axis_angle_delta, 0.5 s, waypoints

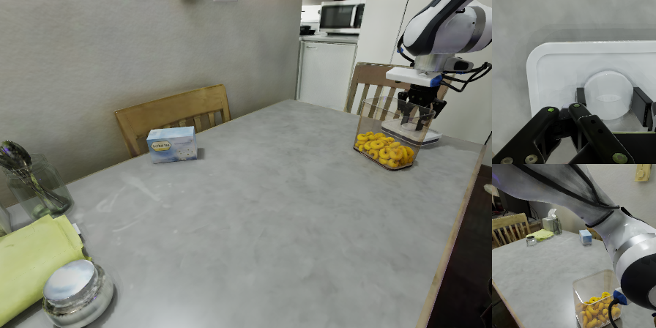R 500 -468 45, -2 1 -100, 90 -43 -2, 49. Camera 371 419 365, 60 -59 -53, -71 -70 -3

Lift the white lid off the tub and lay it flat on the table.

position: 0.2 -0.6 -0.2; rotation: -0.24 -0.96 0.14 1.3; gripper: 3.9
